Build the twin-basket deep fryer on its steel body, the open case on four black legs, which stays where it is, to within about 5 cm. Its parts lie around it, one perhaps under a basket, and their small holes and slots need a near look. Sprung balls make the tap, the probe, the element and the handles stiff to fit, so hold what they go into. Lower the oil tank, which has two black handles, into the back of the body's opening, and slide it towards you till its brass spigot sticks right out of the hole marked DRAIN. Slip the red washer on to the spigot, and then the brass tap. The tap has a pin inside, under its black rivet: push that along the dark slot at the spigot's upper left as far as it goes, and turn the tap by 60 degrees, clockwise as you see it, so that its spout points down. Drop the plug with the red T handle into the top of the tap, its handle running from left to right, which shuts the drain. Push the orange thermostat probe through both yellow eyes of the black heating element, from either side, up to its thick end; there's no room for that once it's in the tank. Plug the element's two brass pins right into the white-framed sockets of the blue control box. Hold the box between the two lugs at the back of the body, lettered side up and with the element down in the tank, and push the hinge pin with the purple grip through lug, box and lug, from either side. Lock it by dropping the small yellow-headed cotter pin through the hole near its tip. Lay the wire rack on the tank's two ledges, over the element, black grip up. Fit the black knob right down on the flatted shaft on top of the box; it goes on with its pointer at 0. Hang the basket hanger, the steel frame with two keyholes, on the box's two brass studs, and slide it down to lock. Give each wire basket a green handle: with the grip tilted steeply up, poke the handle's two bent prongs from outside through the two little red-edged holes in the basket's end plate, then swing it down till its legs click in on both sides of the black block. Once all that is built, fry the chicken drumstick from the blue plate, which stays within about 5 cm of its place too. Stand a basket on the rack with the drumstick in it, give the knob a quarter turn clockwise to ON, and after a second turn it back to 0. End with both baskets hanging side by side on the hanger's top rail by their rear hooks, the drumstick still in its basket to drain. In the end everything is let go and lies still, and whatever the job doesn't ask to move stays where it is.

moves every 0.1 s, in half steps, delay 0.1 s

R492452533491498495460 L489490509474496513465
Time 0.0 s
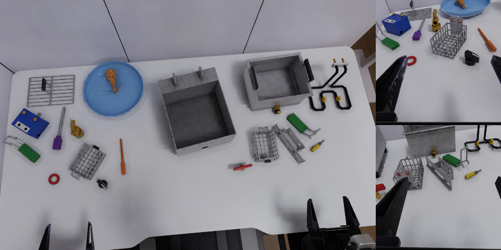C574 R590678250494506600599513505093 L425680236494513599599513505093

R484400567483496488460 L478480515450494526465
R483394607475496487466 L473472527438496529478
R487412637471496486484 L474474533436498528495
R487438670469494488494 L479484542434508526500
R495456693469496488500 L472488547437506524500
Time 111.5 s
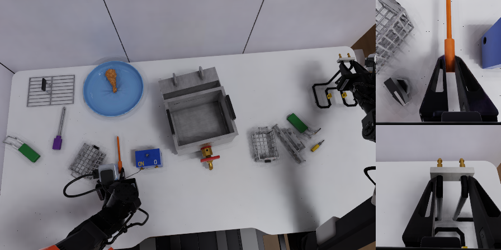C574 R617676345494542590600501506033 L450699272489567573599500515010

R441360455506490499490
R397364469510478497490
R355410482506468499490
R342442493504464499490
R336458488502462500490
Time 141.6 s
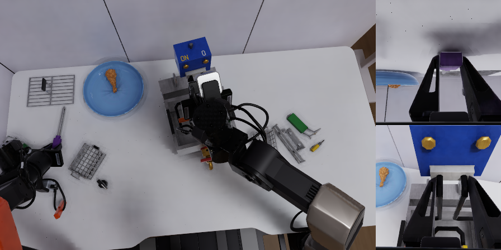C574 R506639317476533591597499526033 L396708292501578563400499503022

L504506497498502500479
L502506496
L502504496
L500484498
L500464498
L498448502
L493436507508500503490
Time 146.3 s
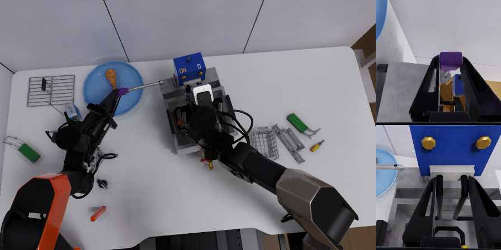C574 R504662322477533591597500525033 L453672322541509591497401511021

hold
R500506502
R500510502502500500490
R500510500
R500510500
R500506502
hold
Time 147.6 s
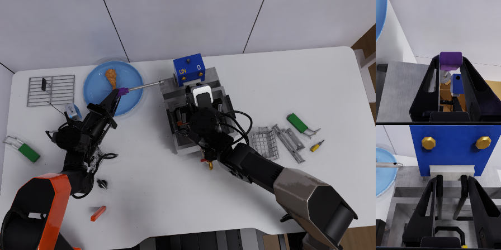C574 R504664322477533592597500525033 L453672322541509591497401511021

hold
R500504500
R500508500500500502490
R500512498
R500516498
R500516498
R500516500
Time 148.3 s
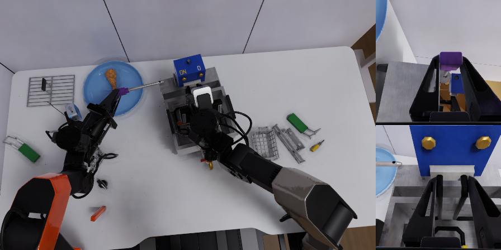C574 R504665322476532592597500525033 L453672322541509591497401511021

R500512500
R500506498
R498504498
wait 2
R500512498 L510496501502500502490
R500522498 L520490502
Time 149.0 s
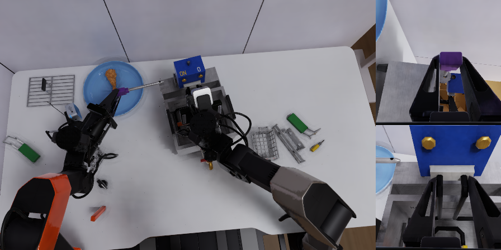C574 R504667322476532592597500525033 L453672323541509591497401511021

R500530500 L518490500
R498532500 L508492499
R498522500 L500494500
R500510500 L500494500
L500496500
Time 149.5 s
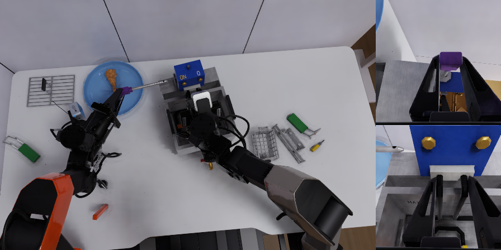C574 R504672322476533592597500525033 L456671323541509591498401511021

L500496498
hold
hold
hold
hold
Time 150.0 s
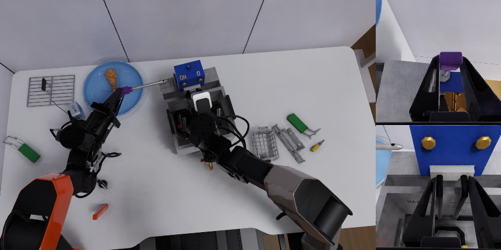C574 R504672322476532592597500525033 L456671323541509591498401511021

hold
L506506503496498498490
L513512506495496495490
L517510506
L517506506
L507504505
L504504502
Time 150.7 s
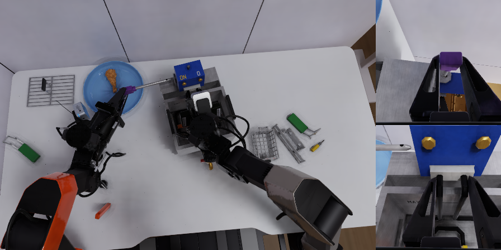C574 R504672322476532592597500525033 L458672323540510591496401512021

L500504502
L500504502
L500504502
L500504502
L500504502
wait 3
L506500501
L510498501
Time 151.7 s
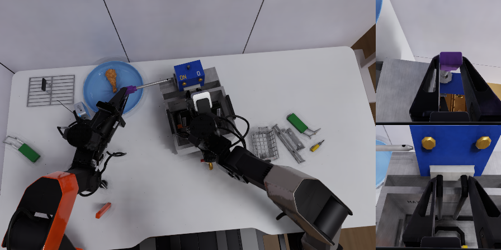C574 R504672322476532592597500525033 L458672324540510591496401513021

L514498502
L512498501
L512500501
L512502503
L512502503
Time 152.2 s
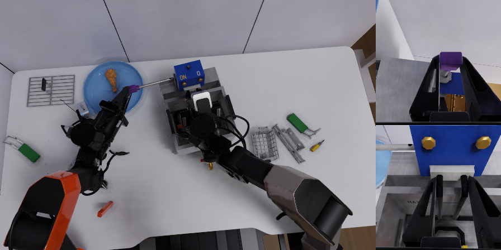C574 R504672322476532592597500525033 L461672324539510591496401513021

L514502502
L512502501
L510502503
L506502501
hold
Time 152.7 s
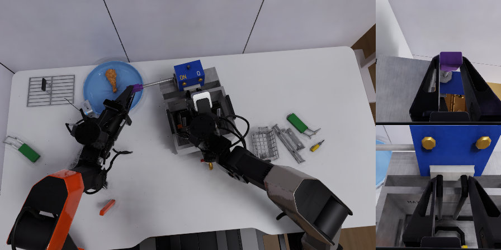C574 R504672322476532592597500525033 L463672325540510591496401513021

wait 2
L508502501
L514502504
L516502504
L510502503
L510502503
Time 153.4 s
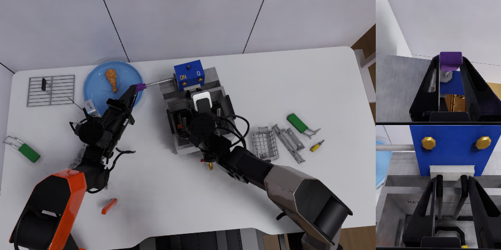C574 R504672322476532592597500525033 L465672325540510591496401513021

L514502504
L516502504
L514502504
L514502504
L514502504
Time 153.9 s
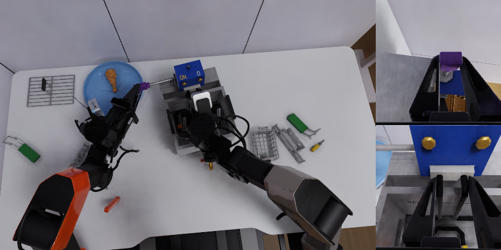C574 R504672322476532592597500525033 L468672326540510591496401513021

L516502504
L514502504
L514502504
L514504504
L516504504
